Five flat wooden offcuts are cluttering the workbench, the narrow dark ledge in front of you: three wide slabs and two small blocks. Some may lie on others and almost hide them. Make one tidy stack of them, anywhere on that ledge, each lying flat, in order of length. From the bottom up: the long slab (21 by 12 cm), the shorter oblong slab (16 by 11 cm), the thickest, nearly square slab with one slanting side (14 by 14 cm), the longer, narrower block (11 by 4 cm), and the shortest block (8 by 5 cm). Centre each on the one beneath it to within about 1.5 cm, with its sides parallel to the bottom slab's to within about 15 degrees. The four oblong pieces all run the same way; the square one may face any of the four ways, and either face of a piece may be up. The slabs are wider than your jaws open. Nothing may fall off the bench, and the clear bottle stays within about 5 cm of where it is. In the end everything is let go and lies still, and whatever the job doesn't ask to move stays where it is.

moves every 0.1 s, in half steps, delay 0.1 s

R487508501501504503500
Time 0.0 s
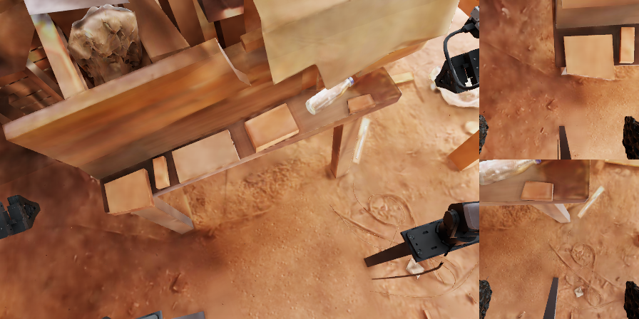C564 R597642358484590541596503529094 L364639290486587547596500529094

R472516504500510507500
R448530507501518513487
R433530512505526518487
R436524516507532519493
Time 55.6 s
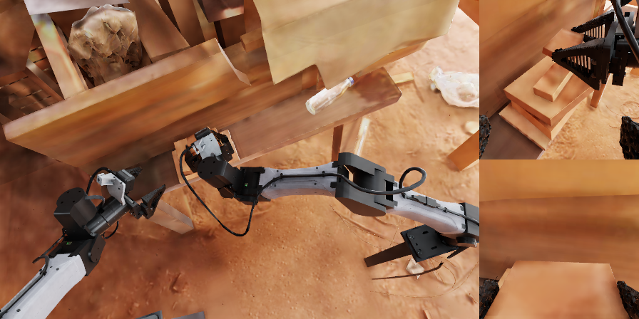C564 R446686353450521584586500551083 L418677322556534576581499441090

R496530495499508490490 L478502474493482496500
R498532496499508490490 L477500476495482497500
R499534494499508490490 L481500481495484497500
R500534496499508490490 L484500485497486498500
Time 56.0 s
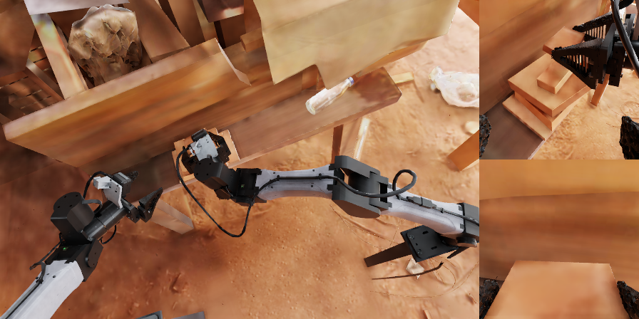C564 R444687353450521584586501551083 L417677320553535577583496445090

R507530497499508490490 L487500487498488499500
R510526499499508490490 L489500488498490499500
R513522499499508490490 L489498488501490498500
R512520500498508492490 L490498489501492498500
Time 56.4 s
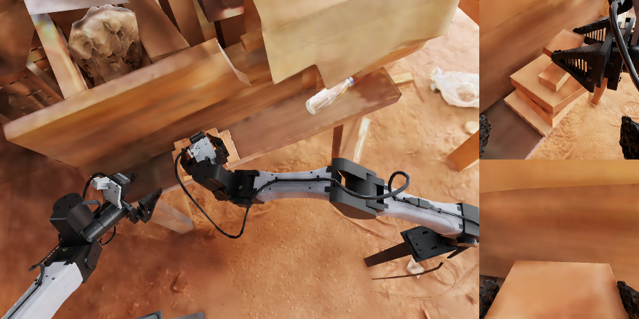C564 R443689352450521584586500551083 L416677319552537577584495446090

R512520500498508492490 L490496489501492498500
R512518500500508493490 L489494491501492498500
R512520500500508493490 L490494489501492498500
R513522499500508493490 L492494490501492498500
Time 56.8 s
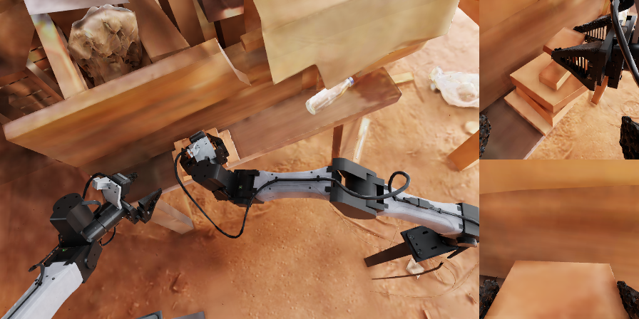C564 R443688352450521584586500551083 L416678319552537577584495446090

R513522499500508493490 L492494490501492498500
R512522500498508492490 L492494490501492498500
R512522500500508493490 L492494490503492499500
R513522499500508493490 L492494490503492499500
R513522499501508491490 L492494490501492498500
R513522499501508491490 L492494490503492499500
R513522499500508493490 L492494490503492499500
R513522499500508493490 L492494490503492499500
R513522499500508493490 L492494490503492499500
R513522499500508493490 L492494490503492499500
R512522500500508493490 L493494493503494499500
R512522500500508493490 L495494497
R510522499498506492490 L497496501
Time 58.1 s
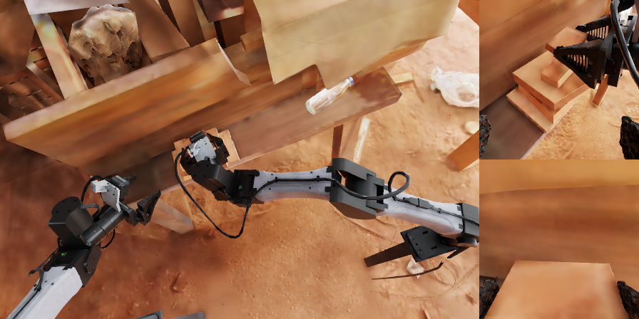C564 R443688352451521584586500550083 L415677318550537579585495448090

R508518498498506492490
R508514498500506493490
R508512498499506494490
R508514498499504494490
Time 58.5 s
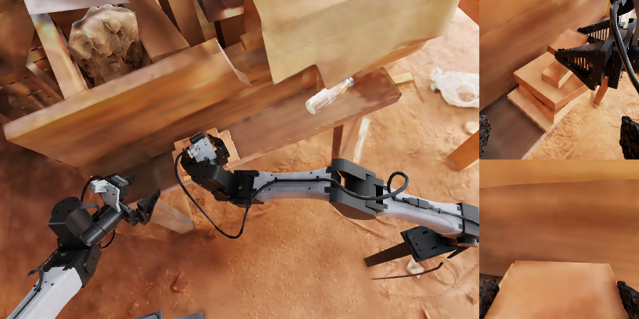C564 R443689352452522585587499550083 L415677318550537579586495449090

R507514500499504494490
R507514500499504494490
R507514500499504494490
R507514500499504494490
R507512500500504496490
R509518501499506494490
R509522501498506496490
R512534503497508498490
R512540503496510500490
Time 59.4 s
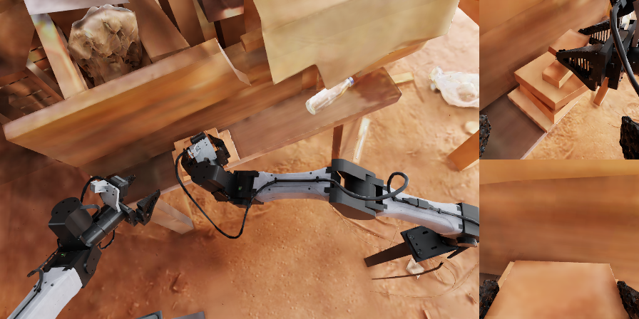C564 R443690352453523585587499549083 L415677318549537579586495449090

R513546501497510498490
R513548501496508495490
R512542500497506493490
R510536499499504494490
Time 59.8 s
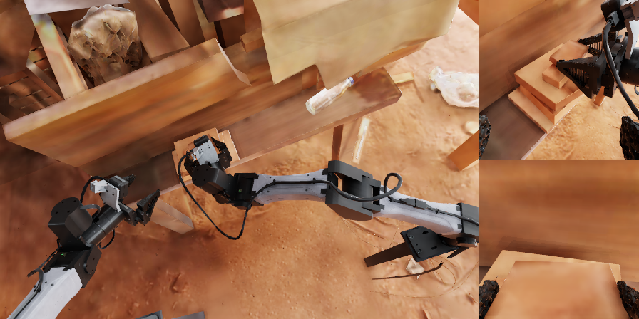C564 R444696353455524586588500547083 L415677318549536579586495449090

R510530499499504494490
R510532499499504494490
R510532499499504494490
R510530499499504494490
R508528498499504494490
R507524500499504494490
R507522500499504494514
R507520500500504496509
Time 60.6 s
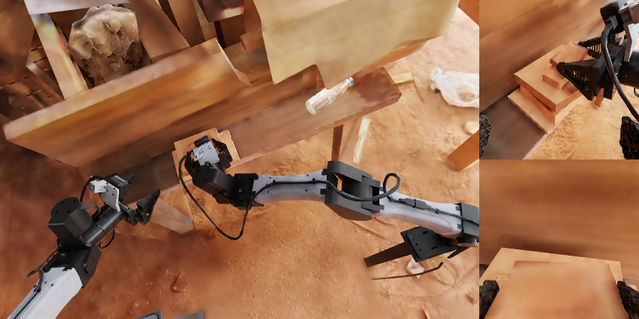C564 R444696353455524586589500546083 L415677318549536579586495449090

R507518500500504496511
R509516501
R509496501501504498500
R509478501501504503500
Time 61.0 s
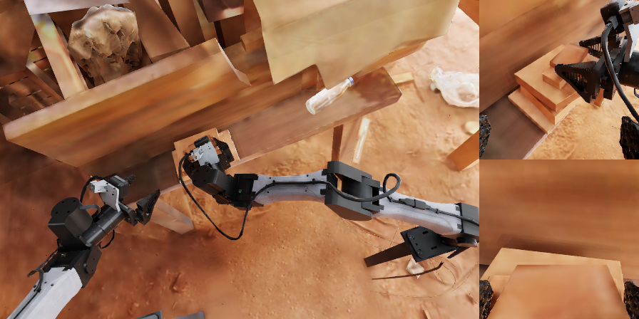C564 R444696353455524586589500546093 L415677318549536579586495449090

R507446500502504508500
R506414502501504513500
R507390497504502517500
R507364493504502519500
R512358481504500519500
R516370470504498517500
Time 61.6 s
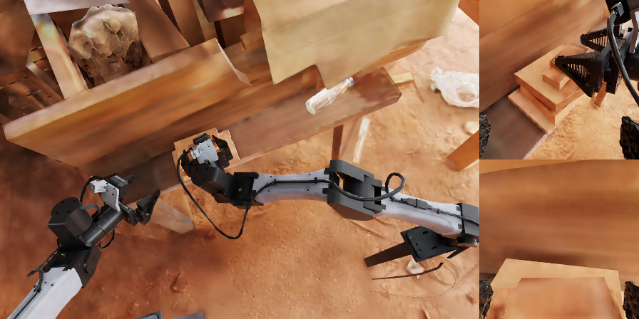C564 R444690352454522586589504546093 L415677318549536579586495449090

R541404462500496507500
R562432461497496501500
R582448467495494497500
R587444474494494498500
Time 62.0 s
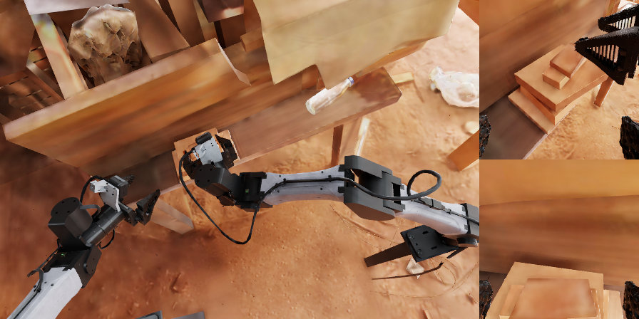C564 R450683347453524585587501549093 L415677318549536579586495449090

R584440479493494503500
R580442477491492504500
R581450476490490501500
R583460474489490498500
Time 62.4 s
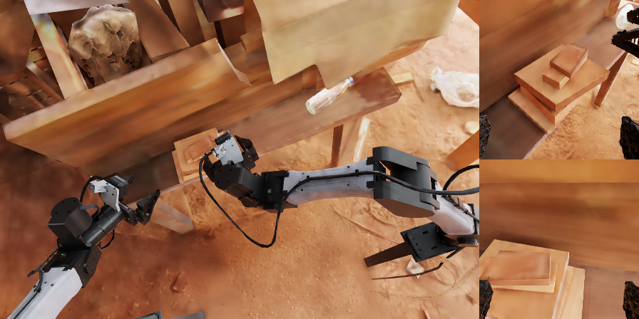C564 R465680344454531583587497550093 L415677318549536579586495449090

R557466481493492500500
R551474483492492497500
R553484484492492495500
R561492482491492492500
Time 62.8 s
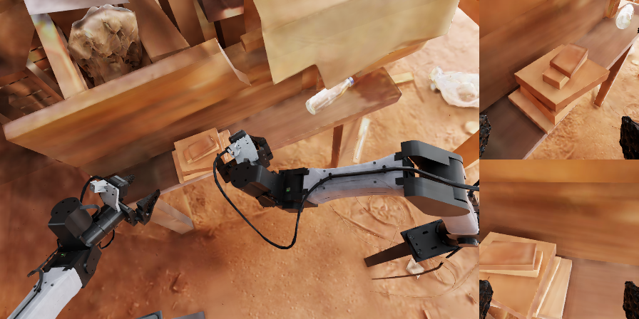C564 R473677341452533581585497552093 L415677318549536579586495449090

R556484483493492493500
R547482485493494496500
R541484488495494497500
R537488490493494496500
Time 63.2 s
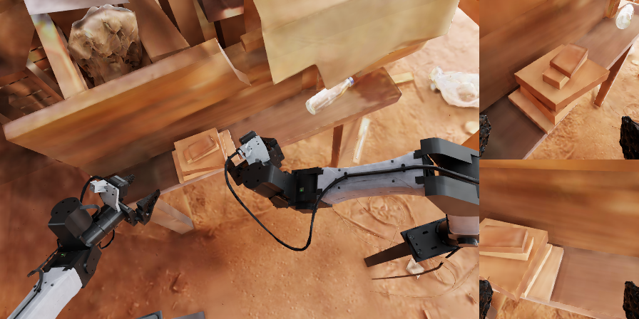C564 R480677340451537579584495554093 L415677318549536579586495449090

R535490489493494496500
R534488491495496497500
R536488492495496497500
R536490492495496497500
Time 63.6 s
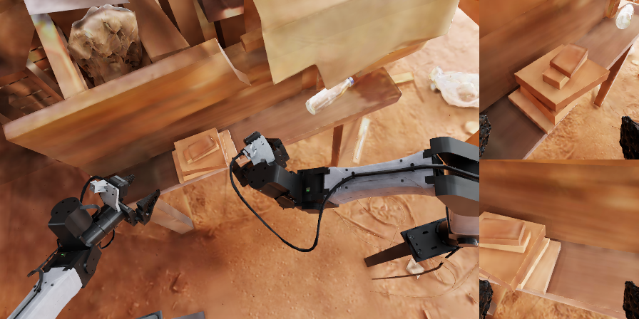C564 R482677339451539578583494555093 L415677318549536579586495449090

R533490492495496497500
R528488494
R522488495
R519488496
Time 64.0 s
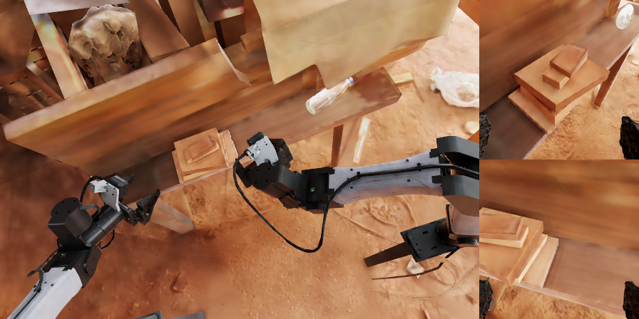C564 R484677338451540578583494556093 L415677318549536579586495449090

R519488496
R519488496
R518488497
R518488497
R515488498
R514492497
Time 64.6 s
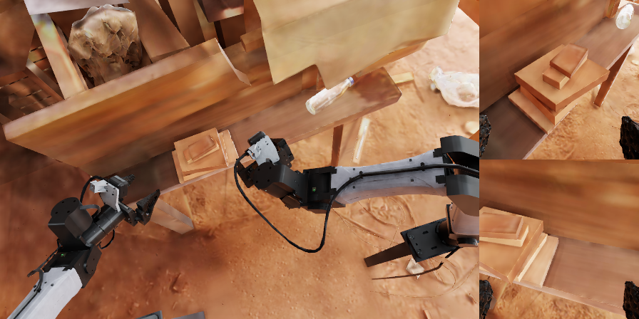C564 R485677338451540577583494556093 L415677318549536579586495449090

R514494497
R511494497
R508496498
R508498498
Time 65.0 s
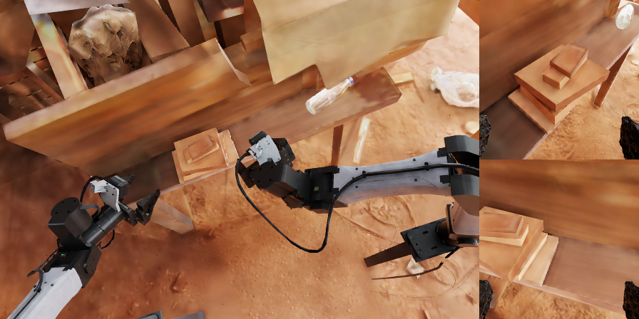C564 R485676337450541577582494557093 L415677318549536579586495449090

R508496498
R508496498
R506496499
R506496499
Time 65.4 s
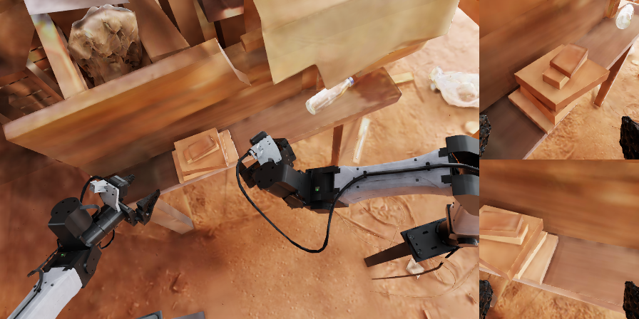C564 R486676337450541576582494557093 L415677318549536579586495449090

R504496500
R503496499
R504496498
R504496498
R504496500
R504496500
R504496500
R503496499
R503496499
R503496499
R503496499
R503496499
R503496499
R503496499
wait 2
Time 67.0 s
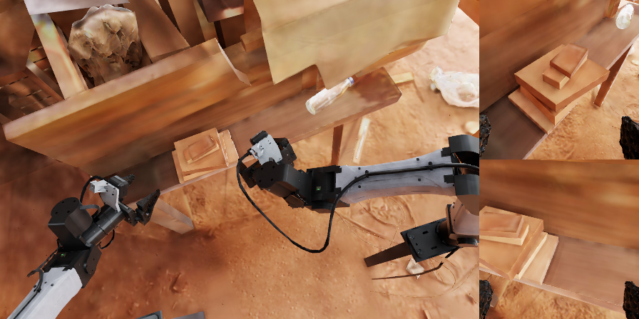C564 R486676337450541576582495557093 L415677318549536579586495449090

hold
hold
hold
hold
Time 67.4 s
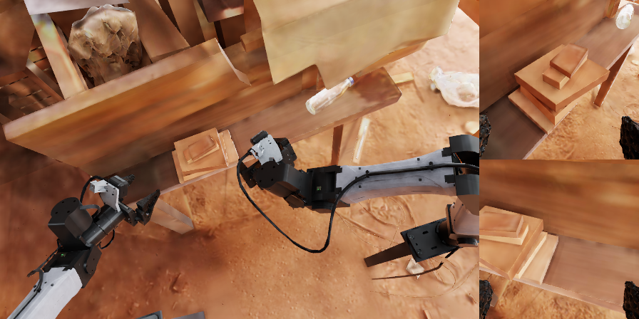C564 R486676337450541576582494557093 L415677318549536579586495449090

done
